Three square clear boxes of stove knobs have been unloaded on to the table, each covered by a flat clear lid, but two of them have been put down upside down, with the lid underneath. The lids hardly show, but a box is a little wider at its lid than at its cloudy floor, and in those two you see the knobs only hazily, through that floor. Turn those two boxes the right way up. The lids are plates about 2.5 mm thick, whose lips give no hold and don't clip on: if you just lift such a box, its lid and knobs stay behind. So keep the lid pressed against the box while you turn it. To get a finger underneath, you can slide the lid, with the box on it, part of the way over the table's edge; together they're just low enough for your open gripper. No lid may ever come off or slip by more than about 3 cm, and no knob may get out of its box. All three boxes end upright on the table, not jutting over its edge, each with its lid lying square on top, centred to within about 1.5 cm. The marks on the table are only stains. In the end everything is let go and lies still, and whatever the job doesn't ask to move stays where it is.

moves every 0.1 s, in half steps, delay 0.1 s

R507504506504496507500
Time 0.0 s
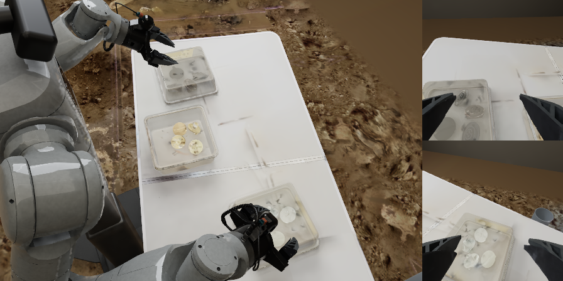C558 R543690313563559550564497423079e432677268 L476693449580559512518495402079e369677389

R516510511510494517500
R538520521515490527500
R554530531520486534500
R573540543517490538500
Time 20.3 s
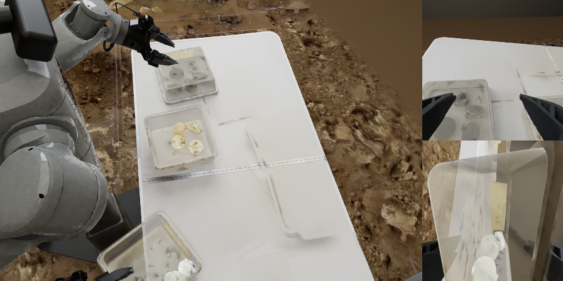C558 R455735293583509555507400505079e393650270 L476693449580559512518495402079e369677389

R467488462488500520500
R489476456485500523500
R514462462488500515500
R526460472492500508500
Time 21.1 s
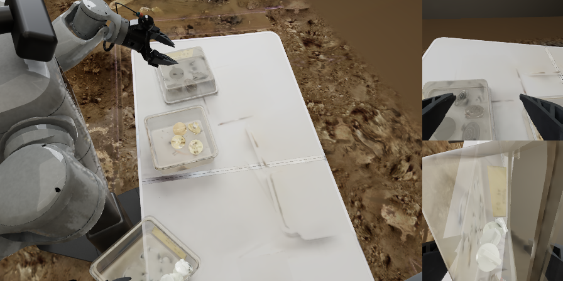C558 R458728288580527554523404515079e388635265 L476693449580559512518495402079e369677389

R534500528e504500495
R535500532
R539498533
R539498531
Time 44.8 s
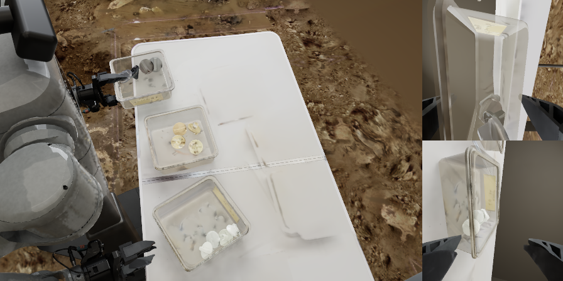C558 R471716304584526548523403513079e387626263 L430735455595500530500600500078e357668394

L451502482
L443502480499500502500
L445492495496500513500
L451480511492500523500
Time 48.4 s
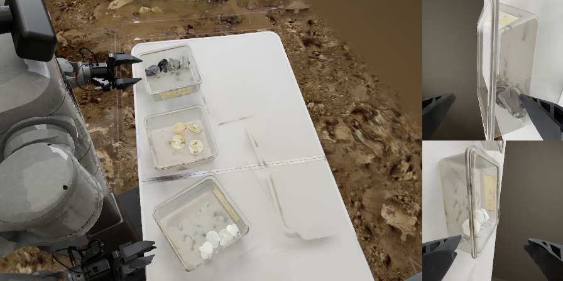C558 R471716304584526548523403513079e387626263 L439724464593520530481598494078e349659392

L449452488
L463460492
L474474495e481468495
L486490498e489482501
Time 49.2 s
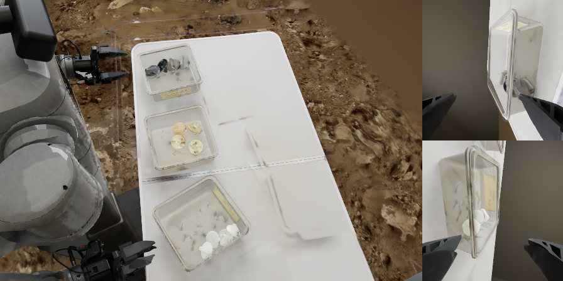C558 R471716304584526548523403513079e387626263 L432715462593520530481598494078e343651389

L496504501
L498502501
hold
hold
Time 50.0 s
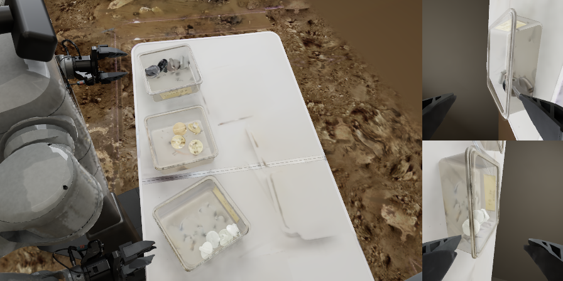C558 R471716304584526548523403513079e387626263 L432716462593521530480598494078e343651389

hold
hold
hold
hold
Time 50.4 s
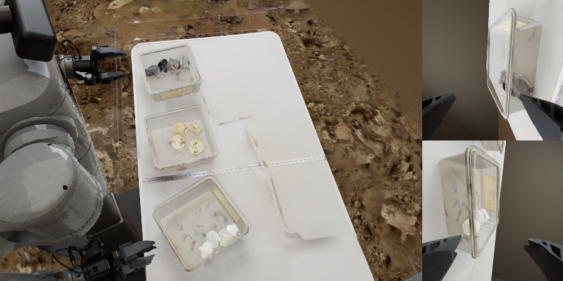C558 R471716304584526548523403513079e387626263 L432716462593521530480598494078e343651389

done
